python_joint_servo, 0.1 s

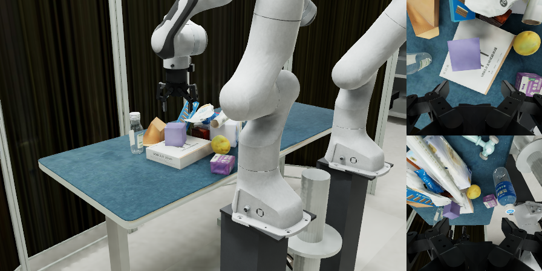R joints 11 -33 -18 -153 32 113 25, 350 -165 301, -2 64 -77, -100 -2 0, 85. L joints 3 -10 -12 -147 -3 137 3, 434 180 185, 1 0 -100, -82 -57 -1, 85. Camera -605 1005 564, 69 -64 -34, -68 -74 0
right.servo_j([0.185, -0.583, -0.321, -2.668, 0.561, 1.969, 0.429])
right.gripper.move(0.085)
left.servo_j([0.049, -0.182, -0.212, -2.557, -0.050, 2.389, 0.052])
left.gripper.move(0.085)

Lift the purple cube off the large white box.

right.servo_j([0.233, -0.513, -0.378, -2.653, 0.656, 1.962, 0.338])
left.servo_j([0.057, -0.060, -0.233, -2.487, -0.020, 2.426, -0.066])
